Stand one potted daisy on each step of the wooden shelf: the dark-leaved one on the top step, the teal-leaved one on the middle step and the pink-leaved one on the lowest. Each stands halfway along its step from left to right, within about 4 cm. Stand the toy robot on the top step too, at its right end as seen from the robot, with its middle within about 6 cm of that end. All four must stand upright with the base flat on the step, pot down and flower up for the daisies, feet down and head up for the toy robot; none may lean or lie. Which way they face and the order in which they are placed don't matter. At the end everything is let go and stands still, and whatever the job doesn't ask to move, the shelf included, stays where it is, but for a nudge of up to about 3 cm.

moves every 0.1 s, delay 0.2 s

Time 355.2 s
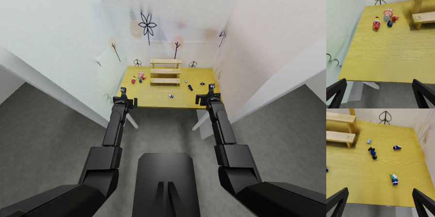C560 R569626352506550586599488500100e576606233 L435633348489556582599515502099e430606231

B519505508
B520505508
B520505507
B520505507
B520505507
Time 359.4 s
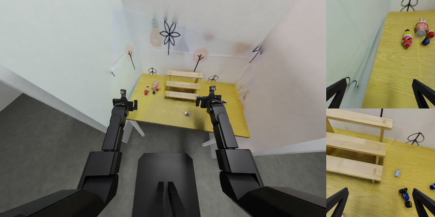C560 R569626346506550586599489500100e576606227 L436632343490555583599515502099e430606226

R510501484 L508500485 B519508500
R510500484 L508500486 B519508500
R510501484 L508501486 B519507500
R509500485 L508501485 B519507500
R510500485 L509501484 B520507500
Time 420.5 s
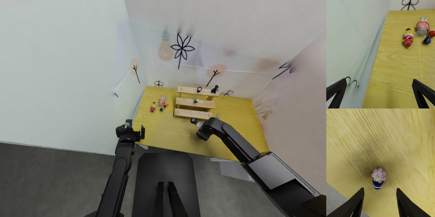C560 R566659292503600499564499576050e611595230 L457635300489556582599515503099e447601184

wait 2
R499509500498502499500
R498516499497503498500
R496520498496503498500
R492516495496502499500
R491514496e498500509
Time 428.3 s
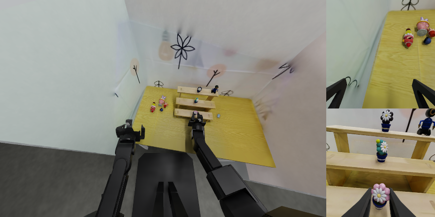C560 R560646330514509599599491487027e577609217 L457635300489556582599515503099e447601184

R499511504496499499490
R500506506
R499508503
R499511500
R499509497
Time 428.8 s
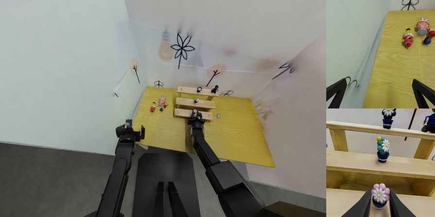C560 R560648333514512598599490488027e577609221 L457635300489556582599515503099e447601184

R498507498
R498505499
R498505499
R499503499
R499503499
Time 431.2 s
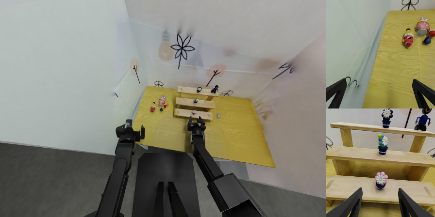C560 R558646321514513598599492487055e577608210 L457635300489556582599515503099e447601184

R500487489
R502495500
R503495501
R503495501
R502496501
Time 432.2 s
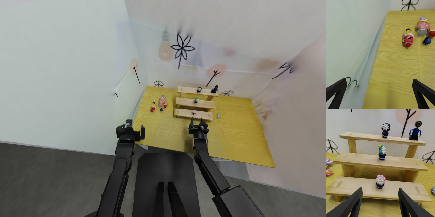C560 R557638314514513598599491487055e578606201 L457635300489556582599515503099e447601184

hold
hold
hold
hold
hold
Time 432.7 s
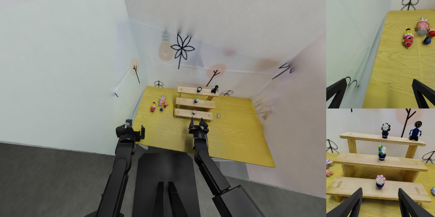C560 R557638314514512598599491488055e578606201 L457635300489556582599515503099e447601184

hold
hold
hold
hold
hold
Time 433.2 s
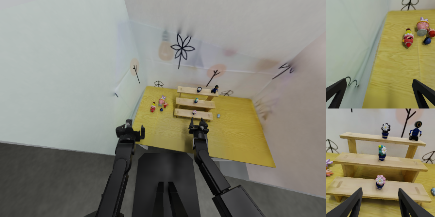C560 R557638314514512598599491488055e578606201 L457635300489556582599515503099e447601184

done
